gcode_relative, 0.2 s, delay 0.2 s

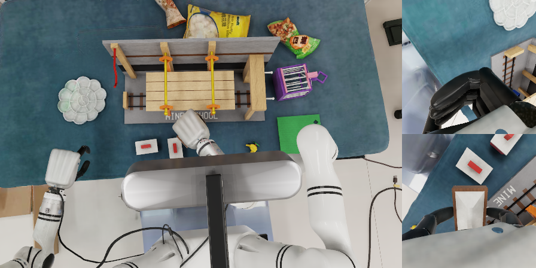R 348 20 127, -1 1 -100, 79 61 0, 49, tips 0 94 126, -12 137 148, -18 70 92, -34 75 80, -51 77 69. L 304 342 141, 28 -41 -87, 88 -26 41, 24, tips -2 98 117, 17 121 145, 20 69 88, 37 74 78, 53 78 69. Camera 193 3 1127, 15 -1 -99, -10 -100 0

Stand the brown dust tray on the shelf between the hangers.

T1 G91 G1 X8.2 Y-6.0 Z27.4 A-0.9 B0.0 C-7.1 S0.0
T2 G91 G1 X-1.3 Y3.2 Z-0.1 A-2.0 B0.7 C1.7 S29.9
